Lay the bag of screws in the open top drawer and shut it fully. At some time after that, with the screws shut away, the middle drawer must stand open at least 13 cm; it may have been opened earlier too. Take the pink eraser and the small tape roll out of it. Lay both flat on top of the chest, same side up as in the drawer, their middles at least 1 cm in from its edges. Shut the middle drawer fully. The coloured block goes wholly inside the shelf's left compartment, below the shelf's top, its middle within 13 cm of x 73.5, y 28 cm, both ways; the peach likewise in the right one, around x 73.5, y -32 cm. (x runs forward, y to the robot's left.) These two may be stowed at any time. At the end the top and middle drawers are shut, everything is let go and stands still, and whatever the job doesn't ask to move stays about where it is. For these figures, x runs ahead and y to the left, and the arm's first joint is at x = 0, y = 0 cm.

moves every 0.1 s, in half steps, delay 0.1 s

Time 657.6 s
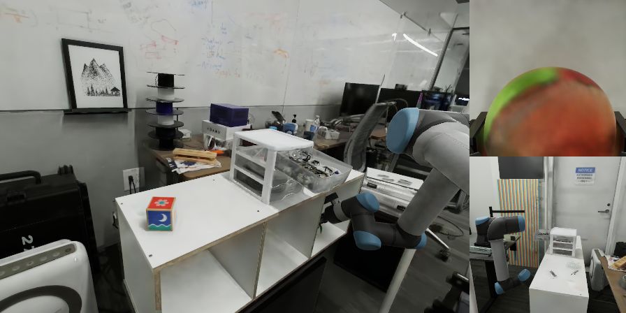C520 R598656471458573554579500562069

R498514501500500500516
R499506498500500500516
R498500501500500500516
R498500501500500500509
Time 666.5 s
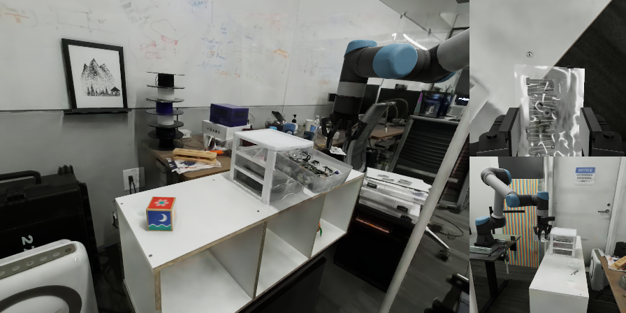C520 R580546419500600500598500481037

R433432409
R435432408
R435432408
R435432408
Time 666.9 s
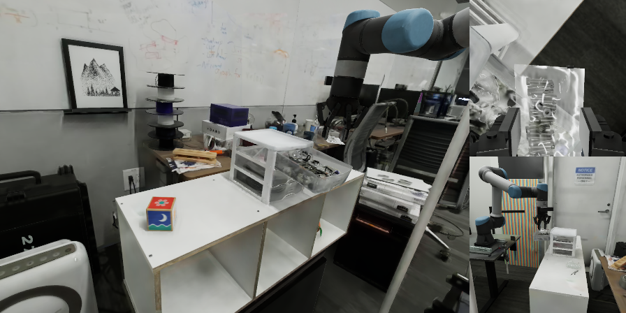C520 R568533402500600500598500481037

R442440418
R451446429
R472468461
R487486484
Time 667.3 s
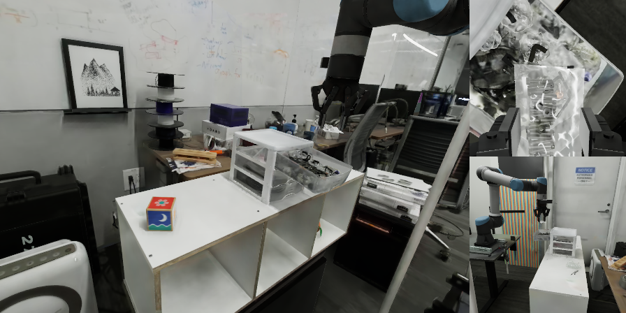C520 R560526391501600500598499481037

hold
hold
R500510500
R500522500
R500532500
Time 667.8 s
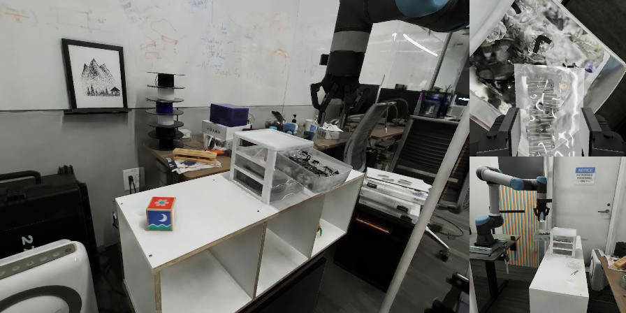C520 R560527391500600500598500481037

R500528500
R500530500
R500532500
R500538500
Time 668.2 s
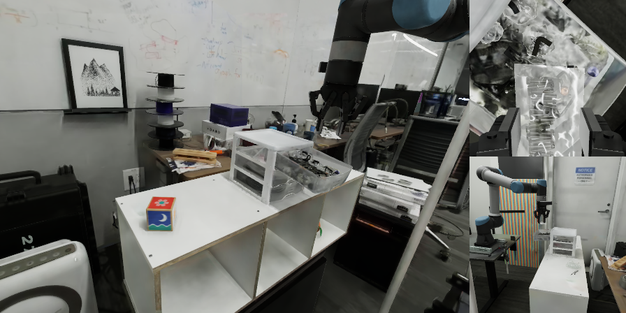C520 R560533391500600500598500481037

R500530500
R500532500
R500532500
R502538499
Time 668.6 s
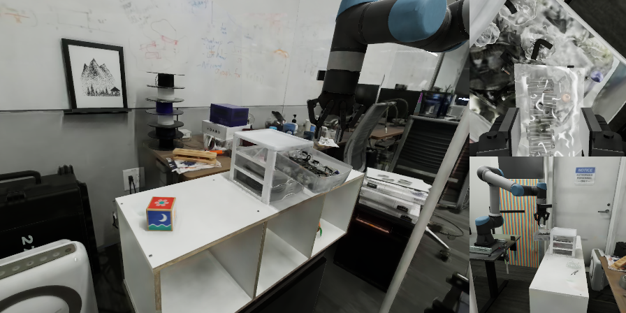C520 R560537392500600500598500481037

R502532499
R499532498
R500534500
R500538500
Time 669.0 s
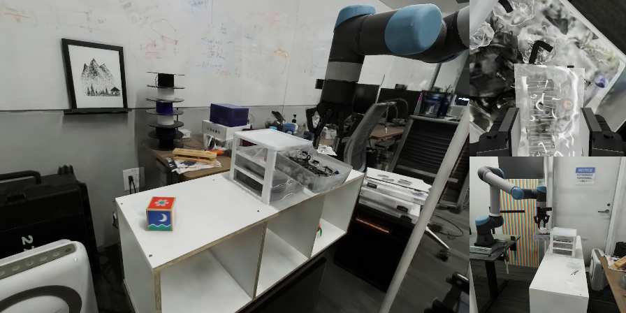C520 R560542391500600500598500481037

R502532499
R502532499
R502532499
R500534500
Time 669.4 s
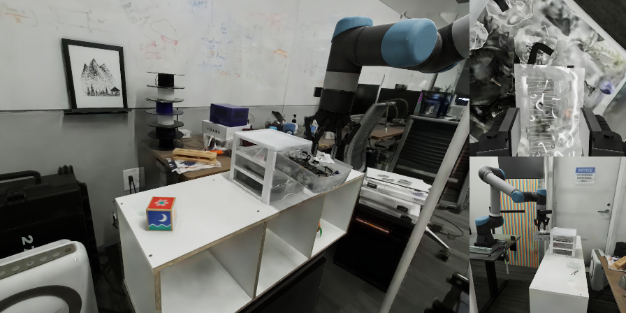C520 R560548391500600500598500481037

R500528500
R502524499
R502516499498500501515
R502510499498500501515
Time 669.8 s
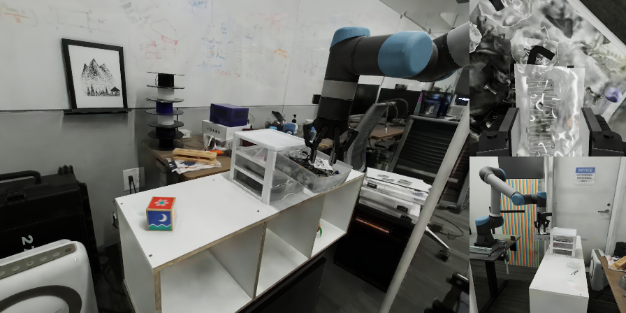C520 R560551391500600500598500481041

R500506500500500500515
R502504499500500500508
R502504499
hold
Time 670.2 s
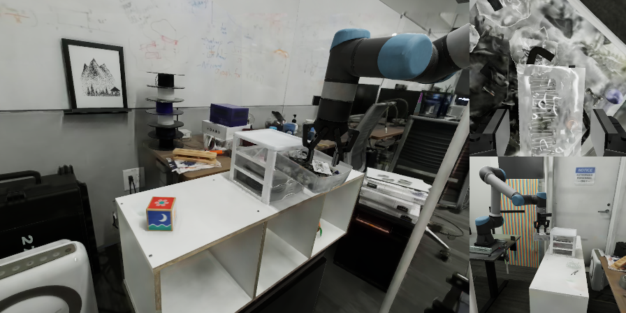C520 R560552391500600500598500481052

hold
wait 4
R502478495504496500500
R506458490510492502500
R514452479518482504500
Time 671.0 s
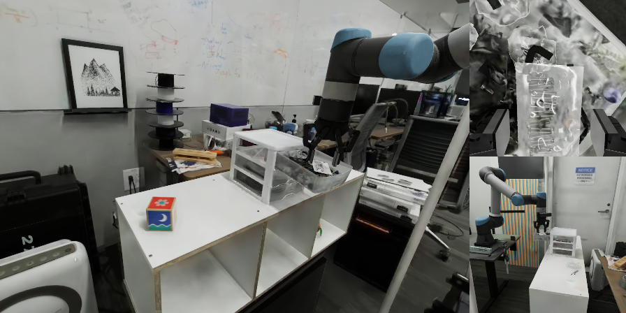C520 R561549391500600502599501483052

R518464474523476506500
R521472468529472507500
R521472471529472507500
R520474473526474506500
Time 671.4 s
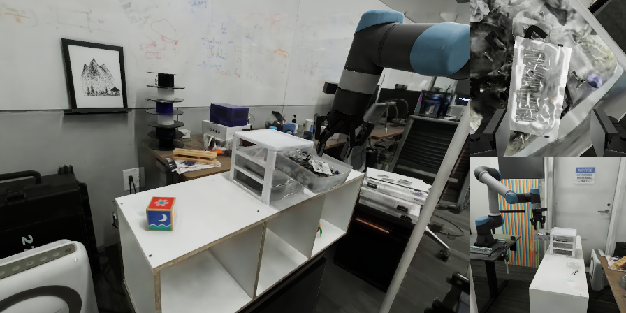C520 R565543385493598520600507502052

R515476478522478504500
R509484488513488502500
R504492495505496502500
hold
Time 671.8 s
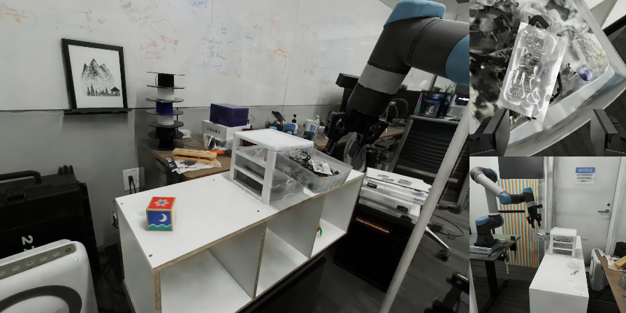C520 R566541383490596526599507510052

hold
R500496500
R500496500
R500496500
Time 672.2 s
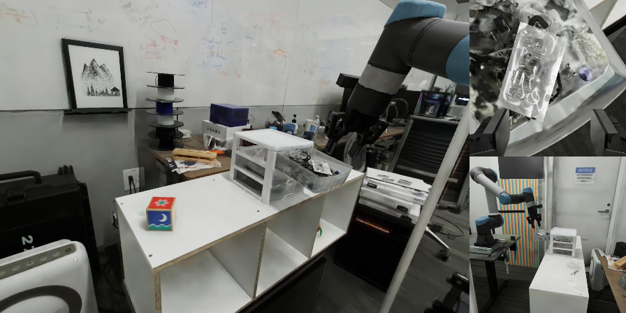C520 R566541382490596526599508510052

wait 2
R502502499505494502500
R504506495511490503500
R505508493514486504500
R506508490514486504500
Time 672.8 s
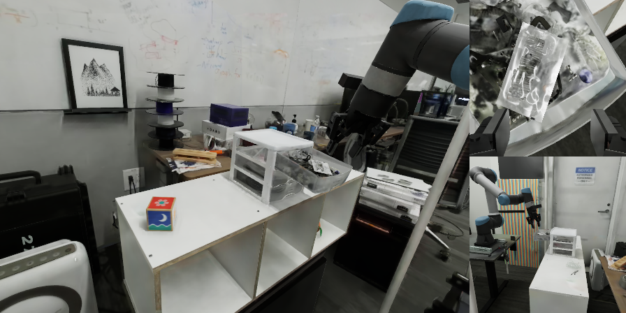C520 R567542382487594531598509515052

R506510490513486502500
R507510492515486503500
R507510492515486503506
R507510492515486503506
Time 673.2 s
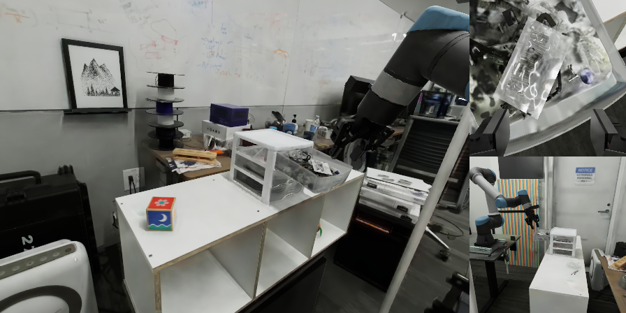C520 R568543380482591538596509525053

R506510490513486502506
R506510490513486502500
R506510490514486504500
R506510490515486503500
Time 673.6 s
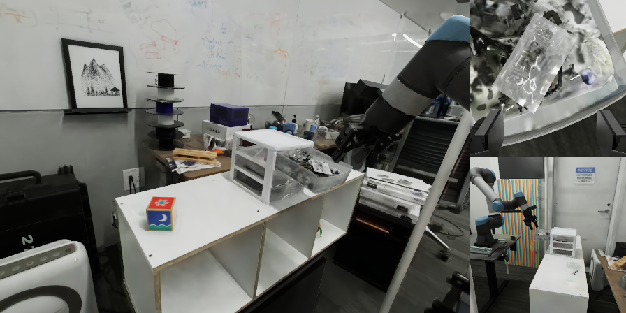C520 R569545379477587543594508534059

R507510492515486503500
R507510492513486502500
R507510492514488504500
R506510490514486504500
